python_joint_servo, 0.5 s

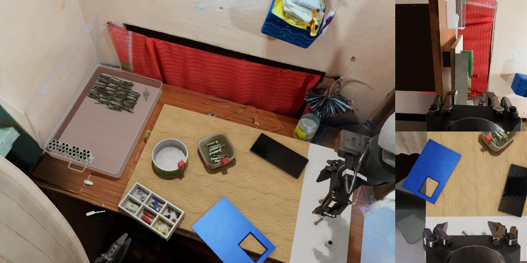R joints -60 -78 6 129 96 -9 -45, 288 -300 183, 9 15 -99, 84 -54 -1, 79. L joints 103 -33 -27 -114 -117 19 30, 340 149 67, 68 -73 -1, 1 0 100, 51. Camera 123 27 896, 49 -14 -86, -27 -96 0
right.servo_j([-1.050, -1.368, 0.108, 2.254, 1.683, -0.154, -0.788])
right.gripper.move(0.079)
left.servo_j([1.796, -0.582, -0.478, -1.995, -2.047, 0.337, 0.518])
left.gripper.move(0.051)

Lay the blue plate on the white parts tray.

right.gripper.move(0.080)
left.servo_j([1.823, -0.562, -0.504, -2.043, -2.065, 0.327, 0.495])
left.gripper.move(0.052)
